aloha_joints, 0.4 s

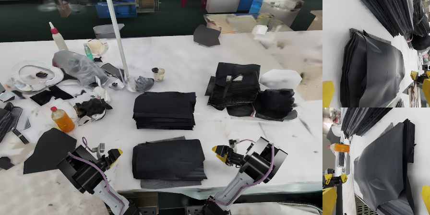R joints -49 119 61 -62 -64 -48, 281 -269 132, 53 75 -39, 2 -47 -88, 94. L joints 50 115 58 -55 65 42, 280 274 134, 59 -71 -39, 1 -47 88, 94. Camera -92 41 970, 65 -1 -76, -3 -100 -1
[0.870, 2.013, 1.005, -0.966, 1.136, 0.739, 0.99, -0.853, 2.071, 1.072, -1.075, -1.110, -0.844, 1.00]

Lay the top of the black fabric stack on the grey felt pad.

done
